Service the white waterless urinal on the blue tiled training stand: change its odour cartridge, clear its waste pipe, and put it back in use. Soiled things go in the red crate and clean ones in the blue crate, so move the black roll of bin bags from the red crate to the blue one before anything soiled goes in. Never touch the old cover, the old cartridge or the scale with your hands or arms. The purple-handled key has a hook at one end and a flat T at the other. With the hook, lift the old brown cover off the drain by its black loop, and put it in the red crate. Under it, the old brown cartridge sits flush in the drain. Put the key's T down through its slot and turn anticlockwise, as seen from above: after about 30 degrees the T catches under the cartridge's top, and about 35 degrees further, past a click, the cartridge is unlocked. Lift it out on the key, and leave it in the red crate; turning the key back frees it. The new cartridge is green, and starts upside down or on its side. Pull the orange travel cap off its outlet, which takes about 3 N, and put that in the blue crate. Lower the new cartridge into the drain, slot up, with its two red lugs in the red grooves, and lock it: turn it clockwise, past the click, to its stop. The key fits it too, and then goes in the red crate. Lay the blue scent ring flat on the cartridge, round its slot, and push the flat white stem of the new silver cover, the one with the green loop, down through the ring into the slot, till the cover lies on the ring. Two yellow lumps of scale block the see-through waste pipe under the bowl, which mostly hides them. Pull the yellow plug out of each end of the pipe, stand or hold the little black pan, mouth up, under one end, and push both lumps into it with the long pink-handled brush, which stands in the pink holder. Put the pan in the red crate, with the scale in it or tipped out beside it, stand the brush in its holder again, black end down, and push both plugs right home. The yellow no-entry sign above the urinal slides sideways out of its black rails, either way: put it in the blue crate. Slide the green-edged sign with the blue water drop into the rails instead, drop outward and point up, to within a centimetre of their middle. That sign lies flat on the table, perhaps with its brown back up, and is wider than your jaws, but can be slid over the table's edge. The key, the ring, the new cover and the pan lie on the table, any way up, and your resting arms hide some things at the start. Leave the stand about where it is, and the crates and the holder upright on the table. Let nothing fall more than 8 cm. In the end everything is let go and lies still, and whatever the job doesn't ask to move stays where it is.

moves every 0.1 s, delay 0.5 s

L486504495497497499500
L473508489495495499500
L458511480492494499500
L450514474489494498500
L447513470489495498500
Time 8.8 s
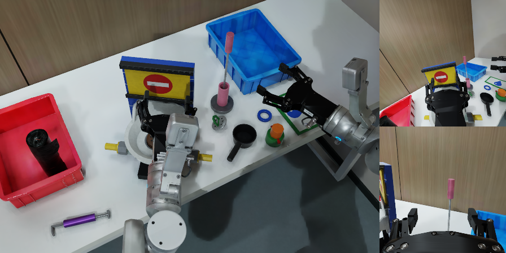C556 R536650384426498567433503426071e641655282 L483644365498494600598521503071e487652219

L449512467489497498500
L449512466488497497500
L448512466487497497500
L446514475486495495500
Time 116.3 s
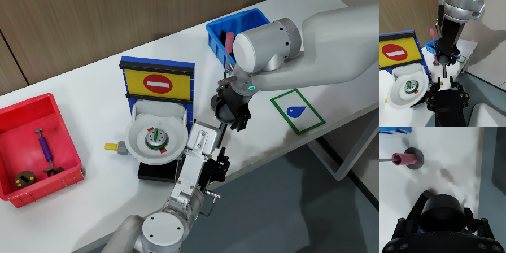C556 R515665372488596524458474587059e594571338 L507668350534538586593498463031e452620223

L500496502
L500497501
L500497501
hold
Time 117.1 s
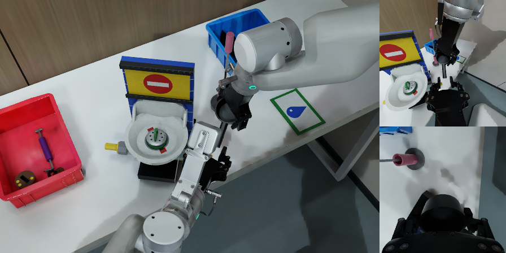C556 R515665372488596524458473587059e594571338 L507667351534538586593499464031e453621224

L502502504501500501500
L504504509
L505506514500499502500
L505507518500499504500
L505504516501500503500
L503503512
L500502506500500501469
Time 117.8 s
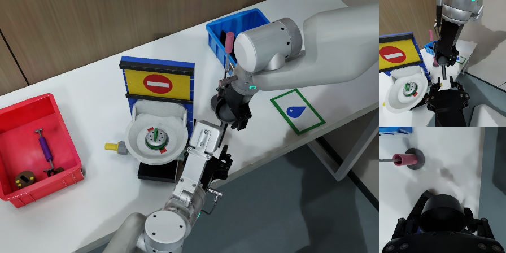C556 R515665372488596524458473587059e594571338 L509668353534537587593500464031e454622226

L499500502500500501469
L498501501500500501481
L500500500500500501487
L500500500500500501487
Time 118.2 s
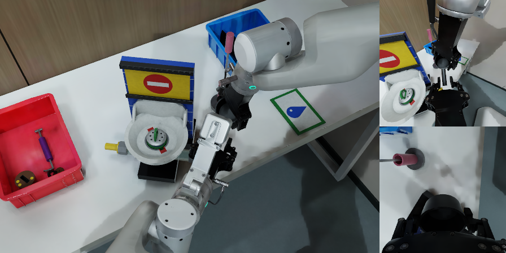C556 R515665372488596524458473587059e594571338 L511670358532538587593503464031e456624230

L500500500500500500487
hold
hold
hold
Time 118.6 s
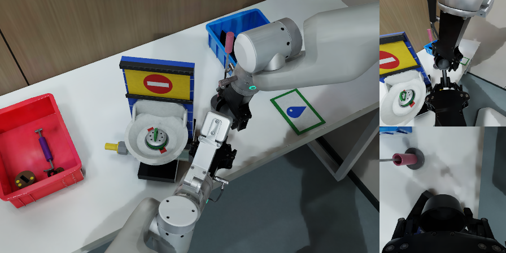C556 R515665372488596524458473587059e594571338 L510670359532538587593503464013e456624231

hold
R500500500500501500514
R500500500500501500512
R500500500500500500509
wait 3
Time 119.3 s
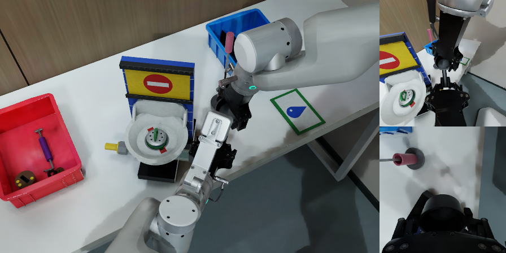C556 R515665372488596524458473587064e594571338 L511670359532538587593503464014e456624231

hold
R502484495
R504467491
R501473496 L490500494505492500490
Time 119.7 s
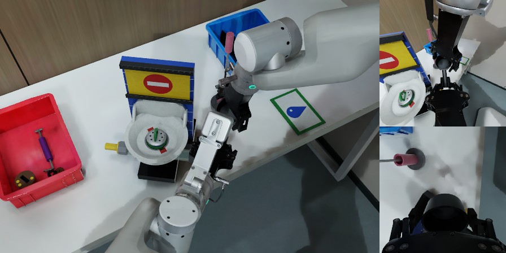C556 R515665372488596524458473587069e595569337 L511670359532538587593503464014e456624231

R500490499 L481500488509484500490
R498512495496506504494 L476507477512477499490
R494524492492512508494 L471506473515472498490
R492540486488517511483e508535511 L470510467515471497490
R489546484486521513486e511544510 L470509467516471497490
R490549484485522514479 L467514463510478496490
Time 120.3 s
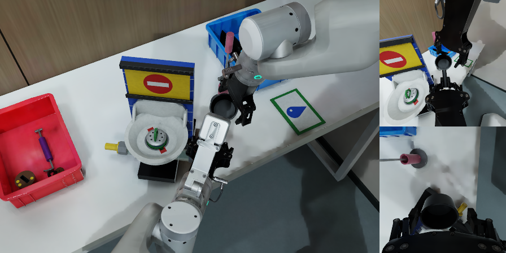C556 R516657370488596524458473587069e597567338 L506668357520531593597506477014e458627227

R489550483484522515486 L466518459505487495490
R492541486487517511486 L461519455496501496490
R495531489491513508492 L464523454488513496490e471454452
R497515495496507504495e503509499 L459522458482519498490e469439457
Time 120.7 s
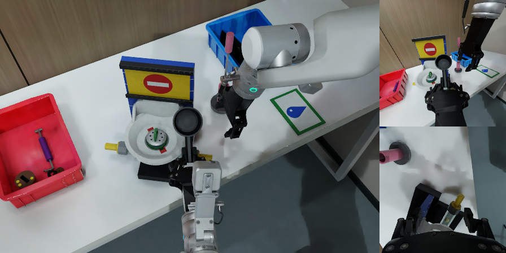C556 R512669365477596515484481597054e600579340 L490668346477505597597505523014e462633218

R501506497e499497500 L461527464477523497490
R500499502 L456527490475518499490
L451529513474511502490
L460524533477504503490
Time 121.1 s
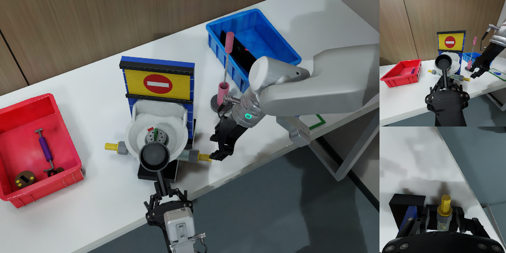C556 R508686359462593505512500599035e605595342 L475677328482514597598497519014e459626206

L465522544479499505490
L480516541485500503490
L484509533490500502490
L492506516494500501490
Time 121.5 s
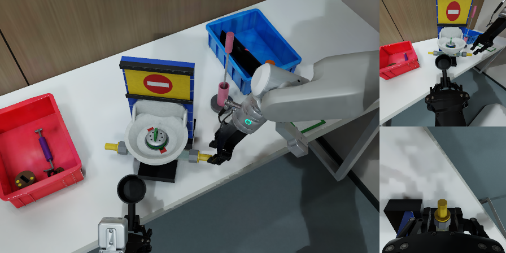C556 R508687359462593505513500599034e605597342 L461691323505548588600496497014e452613202

L499499507
hold
hold
hold
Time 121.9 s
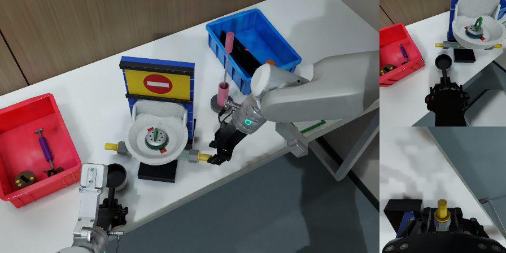C556 R508687359462593505513500599034e605597342 L450699337501569573600500498014e451617215

L500505505
L500508511500500501490
L502508519
L502507523500501501490
L502503524
L501500523
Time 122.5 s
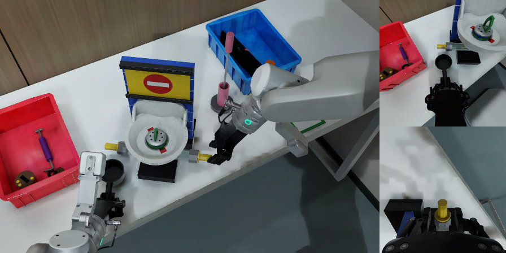C556 R508687359462593505513500599034e605597342 L449700339501569572600500498013e452619221

L501500517
L501502511
L501502504500500501514
L501500502500500501513
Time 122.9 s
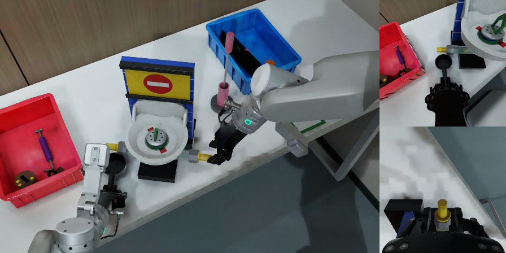C556 R508687359462593505513500599034e605597342 L450703347501570572600502498014e454622227

L501500500500500500510
hold
hold
hold
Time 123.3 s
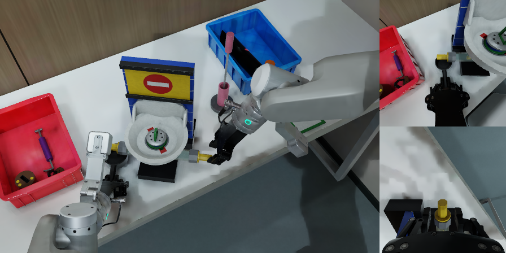C556 R508687359462593505513500599034e605597342 L449703352500569572600502498015e455623232

hold
hold
hold
hold
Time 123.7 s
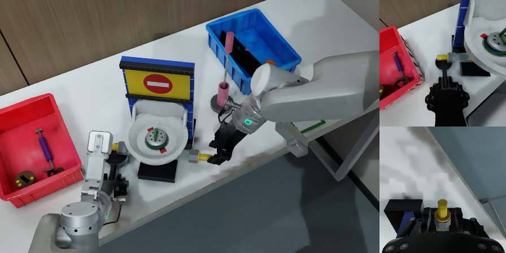C556 R508687359462593505513500599034e605597342 L450703352500569572600502498025e455622231

hold
L500491495
L500482490
L497476491498509508500
L497476495496519515500
L496479506496524519500
L494485511495526522500
L496487515495527522505
L498486518496527521505
L498488518496527522505
